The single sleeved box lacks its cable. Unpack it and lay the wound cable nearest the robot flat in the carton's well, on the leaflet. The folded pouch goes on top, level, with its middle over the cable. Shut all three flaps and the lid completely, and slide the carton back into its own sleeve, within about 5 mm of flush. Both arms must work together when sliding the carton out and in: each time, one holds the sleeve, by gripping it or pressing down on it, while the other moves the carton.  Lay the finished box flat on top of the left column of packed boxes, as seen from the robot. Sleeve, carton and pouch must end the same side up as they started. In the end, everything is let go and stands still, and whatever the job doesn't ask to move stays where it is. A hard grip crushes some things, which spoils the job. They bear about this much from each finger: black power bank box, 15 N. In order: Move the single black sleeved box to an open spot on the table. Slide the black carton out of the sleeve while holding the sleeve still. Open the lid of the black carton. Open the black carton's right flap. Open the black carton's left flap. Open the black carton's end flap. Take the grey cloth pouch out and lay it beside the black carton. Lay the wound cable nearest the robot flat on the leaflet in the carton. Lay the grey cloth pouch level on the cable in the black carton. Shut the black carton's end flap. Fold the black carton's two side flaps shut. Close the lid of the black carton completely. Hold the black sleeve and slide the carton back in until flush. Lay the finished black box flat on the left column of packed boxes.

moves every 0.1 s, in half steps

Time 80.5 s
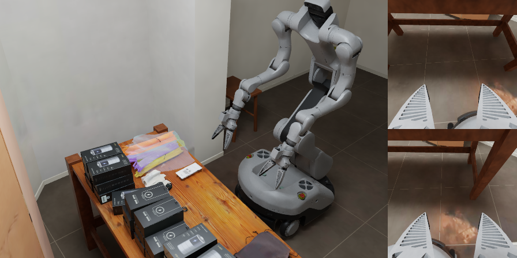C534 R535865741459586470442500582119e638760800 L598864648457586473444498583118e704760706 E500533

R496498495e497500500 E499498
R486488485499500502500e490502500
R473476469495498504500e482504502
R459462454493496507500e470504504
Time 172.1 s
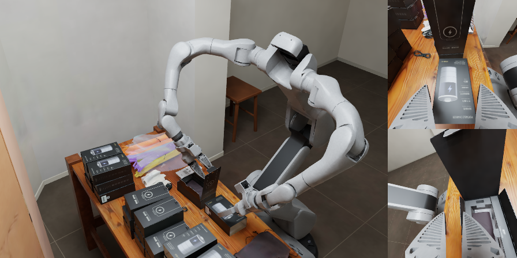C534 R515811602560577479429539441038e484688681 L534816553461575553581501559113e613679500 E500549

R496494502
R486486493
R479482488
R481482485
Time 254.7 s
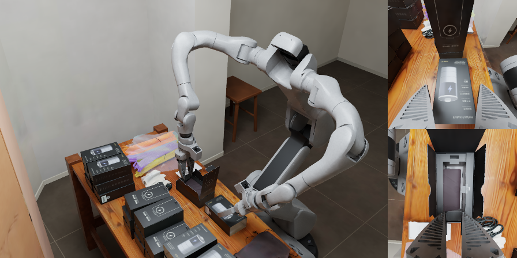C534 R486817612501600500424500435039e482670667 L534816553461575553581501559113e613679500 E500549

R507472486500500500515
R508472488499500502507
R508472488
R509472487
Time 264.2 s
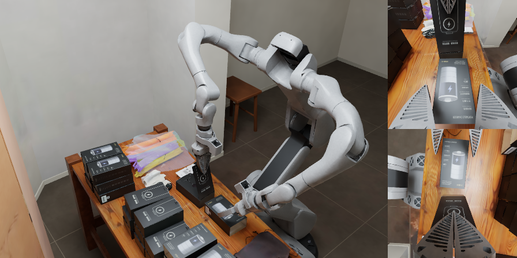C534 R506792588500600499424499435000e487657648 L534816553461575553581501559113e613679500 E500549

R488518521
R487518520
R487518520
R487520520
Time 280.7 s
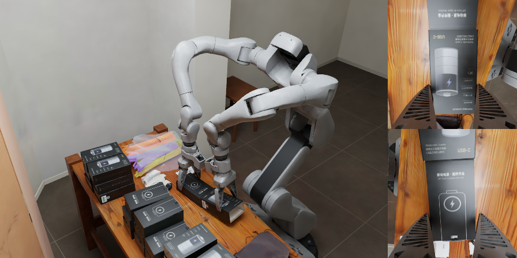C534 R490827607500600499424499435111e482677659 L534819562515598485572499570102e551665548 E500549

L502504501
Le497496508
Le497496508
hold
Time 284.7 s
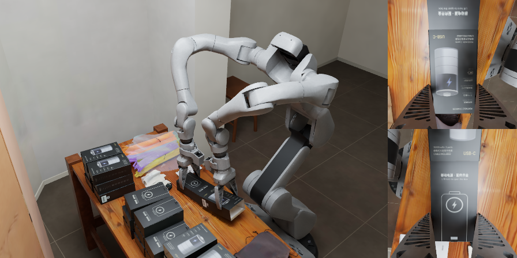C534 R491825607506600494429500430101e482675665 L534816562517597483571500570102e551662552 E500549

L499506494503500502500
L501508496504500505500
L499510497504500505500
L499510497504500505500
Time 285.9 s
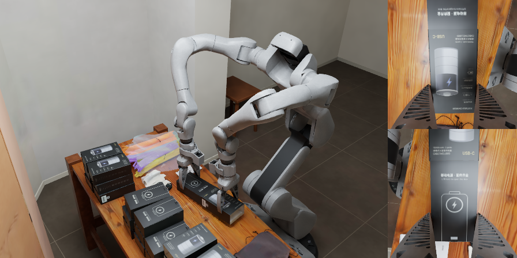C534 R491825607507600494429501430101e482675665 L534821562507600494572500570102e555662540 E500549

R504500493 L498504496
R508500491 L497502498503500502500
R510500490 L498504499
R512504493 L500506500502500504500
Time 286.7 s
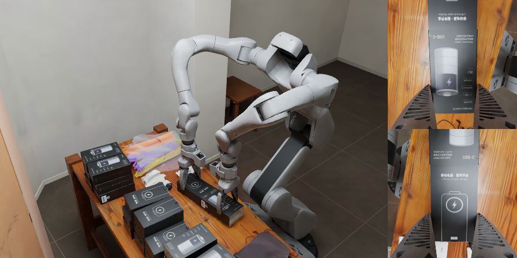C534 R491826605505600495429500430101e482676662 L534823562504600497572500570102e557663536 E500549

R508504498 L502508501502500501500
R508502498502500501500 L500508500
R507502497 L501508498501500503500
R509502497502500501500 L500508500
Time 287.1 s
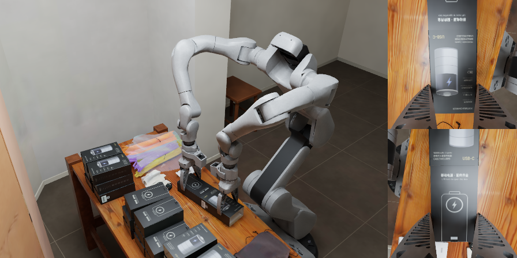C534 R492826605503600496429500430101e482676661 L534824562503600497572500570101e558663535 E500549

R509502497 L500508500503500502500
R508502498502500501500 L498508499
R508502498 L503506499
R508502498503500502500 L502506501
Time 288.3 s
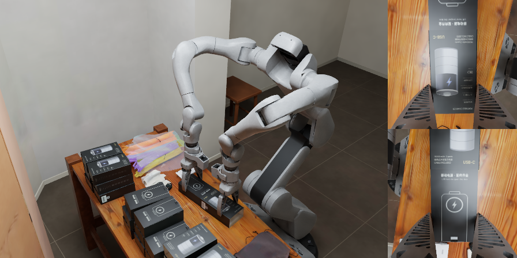C534 R493826604501600498429500430101e482677658 L534826562501600499572500570101e558665533 E500549

L498504499
L498504499
L498504499
L498504499
L498504499
L498504499
L498504499
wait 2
R500498500502500501514
R500496500502500501508
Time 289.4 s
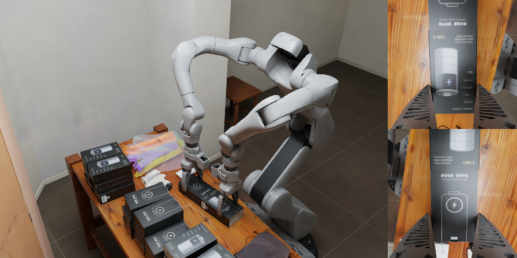C534 R493826604501600499429500430106e482677658 L534826562500600499572500570101e558665533 E500549

R497488505495500494496
R492478509489500488491
R486472510485502487500
R487470505485500487500
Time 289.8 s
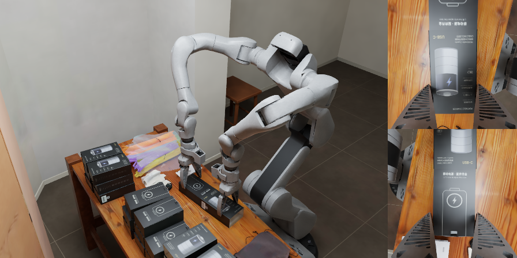C534 R492823606509599492429500430099e482674668 L534826562500600499572500570101e558665533 E500549

R486480510484500484495
R478490514481500482495
R478496514482502483489
R479494513481502482489e516534576
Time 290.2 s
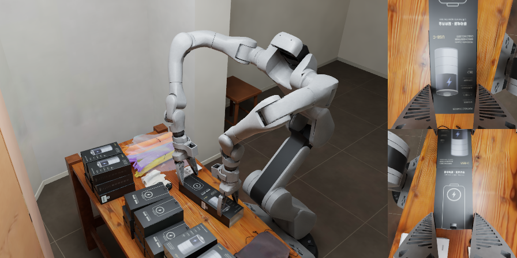C534 R489821608521596480429500430087e484675681 L534826562500600499572500570101e558665533 E500549

R479496517479500481489e519546578
R484502520482502483489
R485502521482502483489
R484500520480500479489
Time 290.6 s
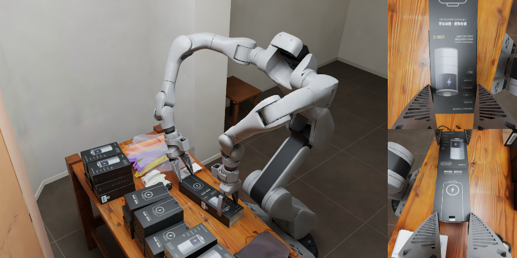C534 R485820611532589467429500430068e487684692 L534826562500600499572500570101e558665533 E500549

R485502521484498482489
R489504524484500482489
R487502523480500479489e514570507
R491506528484500482489
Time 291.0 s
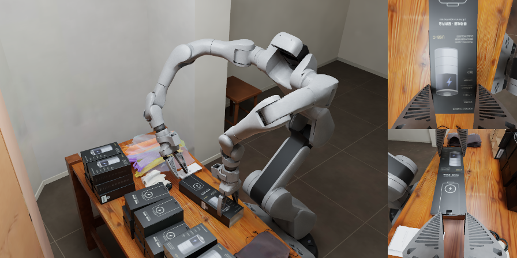C534 R480819614543578455429499430048e489695694 L534826562500600499572500570101e558665533 E500549

R501526527494500491489
R506534516499500497489
R504532505501498498489
R502530504501498498489
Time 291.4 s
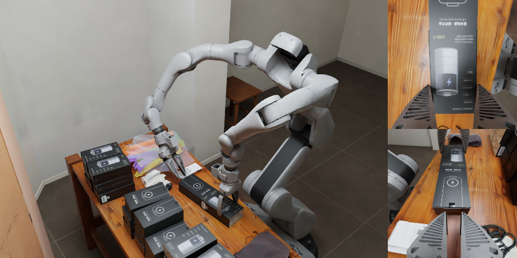C534 R480825617545577454429500430029e490702692 L534826562500600499572500570101e558665533 E500549

R504532505501498498489
R504524505500500500489
R511522498500500500489
R514522490500498500491
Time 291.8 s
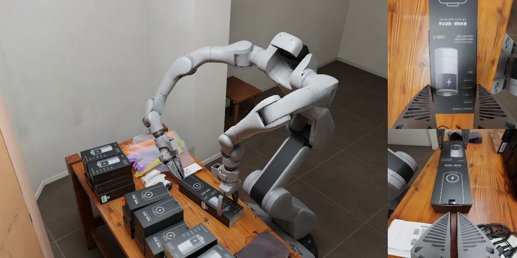C534 R480829616545577454429500430010e491706690 L534826562500600499572500570101e558665533 E500549

R514518493501498498493
R517508490501498498495
R521500483
R522498479
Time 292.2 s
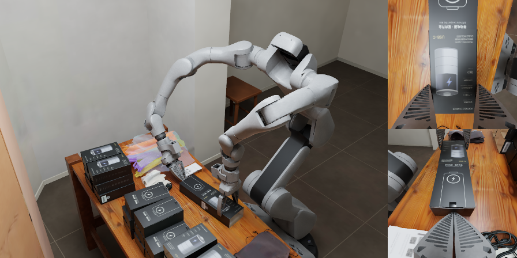C534 R484831613546576454429500430000e490707689 L534826562500600499572500570101e558665533 E500549

R522500481
R522500481
R522500481
R521500483
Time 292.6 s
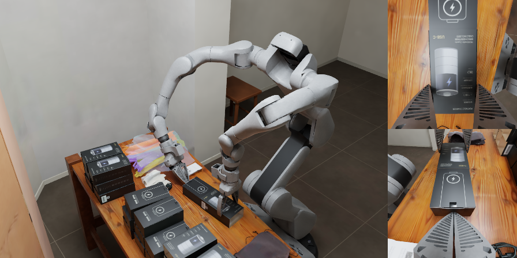C534 R488831609546576454429500430000e490705689 L534826562500600499572500570101e558665533 E500549

R521500483
R514500490
R515500488
R519502486
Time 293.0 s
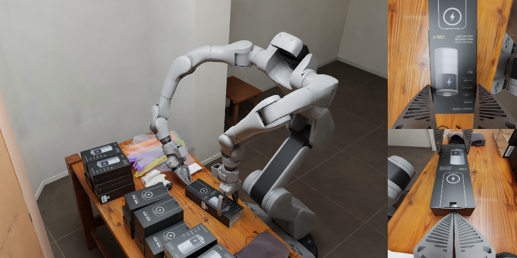C534 R491831605546576454429500430000e489704688 L534826562500600499572500570101e558665533 E500549

R524500482
R523500484
R524500482
R524500482
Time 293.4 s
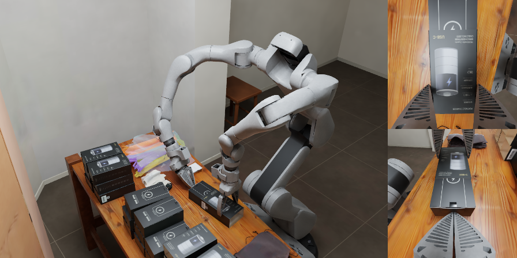C534 R496831601546576454429500430000e488702687 L534826562500600499572500570101e558665533 E500549

R523500484
R521500483
R514500490
R516500491
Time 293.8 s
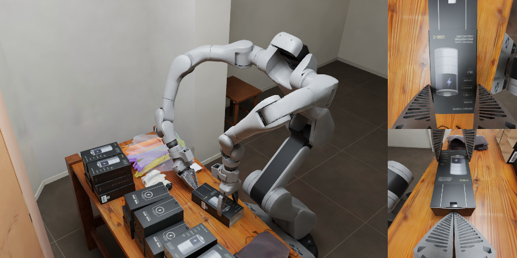C534 R499831598546576454429500430000e488702685 L534826562500600499572500570101e558665533 E500549

R517502490
R518502488
R515500488
R515500488
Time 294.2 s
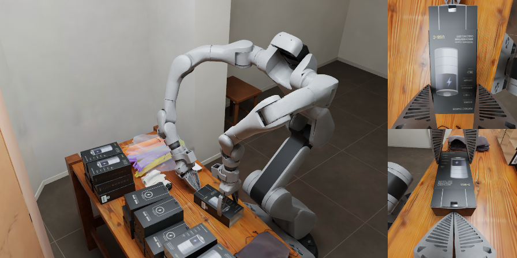C534 R502831595546576454429500430000e487701684 L534826562500600499572500570101e558665533 E500549

R512500489
R512498489
R511498491
R510498490
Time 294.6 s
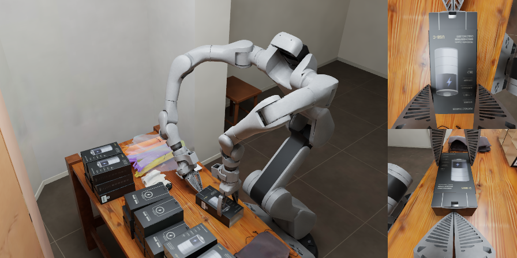C534 R504831593546576455429501429000e487701683 L534826562500600499572500570101e558665533 E500549

R508498491
R507498490
R507496490
R506496492
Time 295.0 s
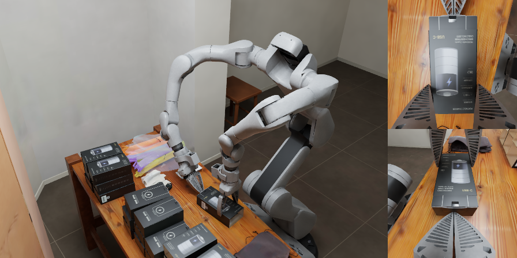C534 R506831592546577455429501429000e487701682 L534826562500600499572500570101e558665533 E500549

R506496492
R504498491
R503498492
R504498493
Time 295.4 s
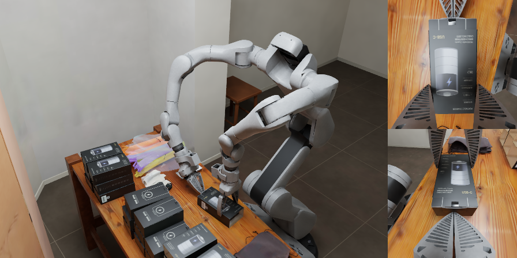C534 R506831591546577455429500429000e487701682 L534826562500600499572500570101e558665533 E500549

R504498493
R506498495
R504496493
R504496493
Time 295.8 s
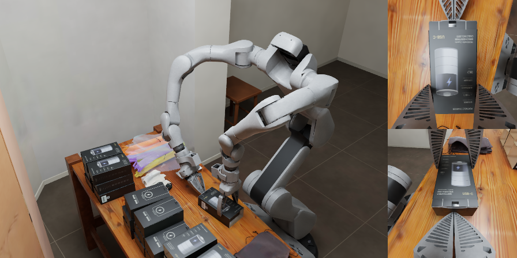C534 R507831591546577455429501429000e486701682 L534826562500600499572500570101e558665533 E500549

R503496495
R503498492
R503498492
R504498493
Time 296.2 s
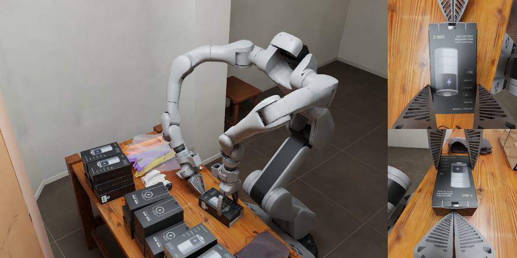C534 R508831590546577455429500429000e486701681 L534826562500600499572500570101e558665533 E500549

R503498495
R502498497
R502498497
R502498497
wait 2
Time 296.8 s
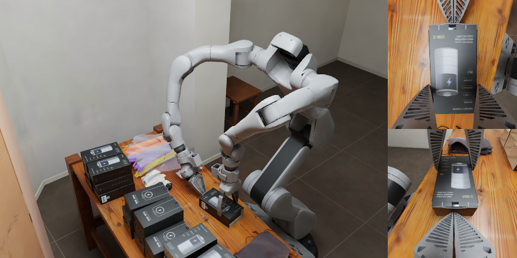C534 R508831589546577455429501429000e486701681 L534826562500600499572500570101e558665533 E500549

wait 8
R502500497
R504500493
R507500493
R507500493
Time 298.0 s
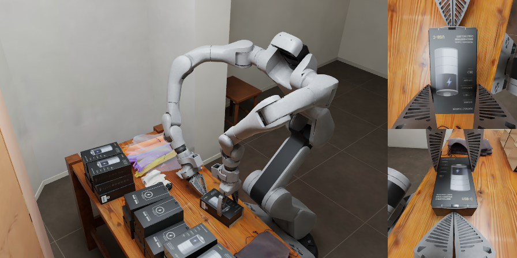C534 R509831588546577455429500429000e486701680 L534826562500600499572500570101e558665533 E500549

R506500495
R505500496
R505500496
R505500496
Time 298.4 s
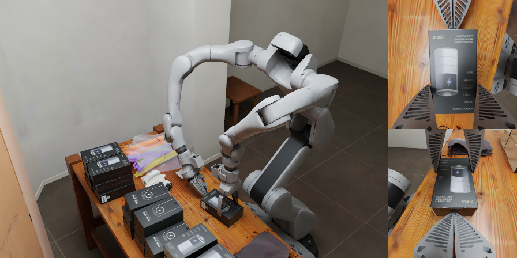C534 R510831587546576455429501429000e486701680 L534826562500600499572500570101e558665533 E500549

hold
hold
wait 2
R494494505500500500510 L499502497502500501514
R487488513500500500510 L499502497502500501507
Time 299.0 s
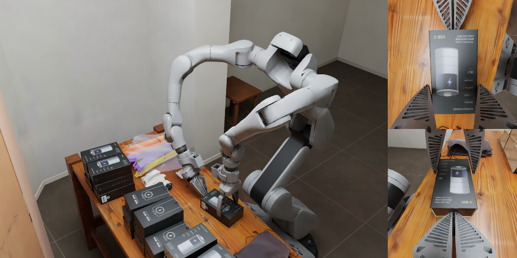C534 R510830587546576454429500429005e486700680 L534826562500600500572500570108e559665533 E500549

R489480512500500500540 L500496500500500500505
R498476511500500500540 L500490500
R500476507500500500535 L500488500
R497480508502500501518 L498486499
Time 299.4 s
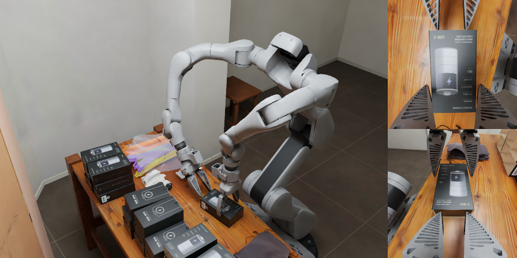C534 R509825587546576454429500430055e486697682 L534825562500600500572500570110e559664533 E500549

R497484508502500501508 L498486499
R497484508 L497486498
R499492509 L497490498
R501488506500498500540 L502486494
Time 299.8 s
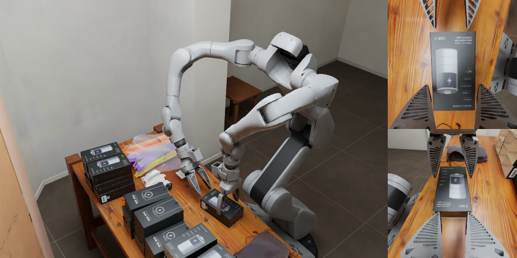C534 R509822587545576454429500430068e485694684 L534823562500600500572500570110e560662533 E500549

R507480504500498500540 L506478492
R506474502502500501533 L508474488
R504474501502500501515 L508474488
R504474498500500500507 L508476488
